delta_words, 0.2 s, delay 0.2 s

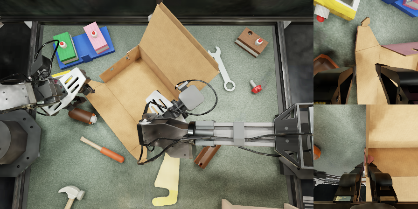R 70 641 102, 43 82 38, -64 -2 77, 5. L -215 646 144, 27 94 23, 73 -35 59, 30. Camera 712, 0 98 18, 100 0 0

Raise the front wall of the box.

R down 3 near 1 ccw 1 close 5 L left 2 down 3 near 4 tipaway 0 close 1
